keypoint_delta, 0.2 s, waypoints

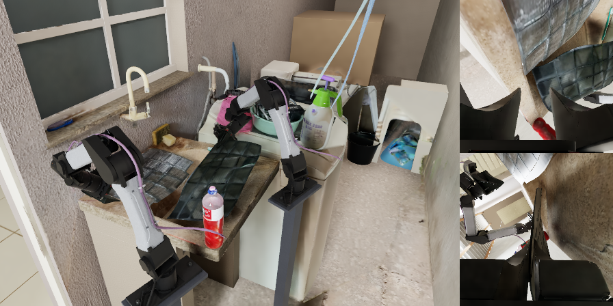R -49 692 1230, -70 46 -54, 53 85 4, 3. L -387 700 908, 29 71 64, 44 -69 58, 43. Camera 795, 0 51 86, 100 0 0

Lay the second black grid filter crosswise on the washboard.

R499501499494491498514522503 L500500500502497503498503498
